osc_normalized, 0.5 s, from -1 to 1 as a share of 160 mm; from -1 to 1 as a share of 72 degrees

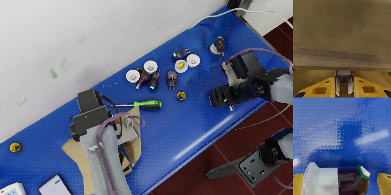R 230 -258 21, 28 -1 -96, -32 -94 -8, 82. L 297 182 93, 1 13 -99, -100 5 0, 17. Camera 129 149 816, 30 -21 -93, -58 -82 0

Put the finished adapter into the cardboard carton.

[0.000, 0.000, 0.000, 0.000, 0.000, 0.000, -0.77, -0.001, 0.000, 0.001, 0.000, 0.000, 0.000, 0.99]
